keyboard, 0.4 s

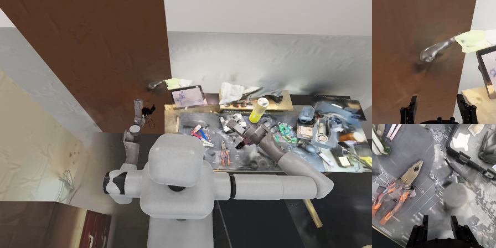R 332 1137 475, -3 98 19, 73 -11 67, 38. L -245 1110 740, 17 31 94, 98 0 -18, 70. Camera 1217, 0 88 48, 100 0 0

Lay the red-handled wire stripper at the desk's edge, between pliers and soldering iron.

R> a111 r2 w17 k4 q16 l6 z2
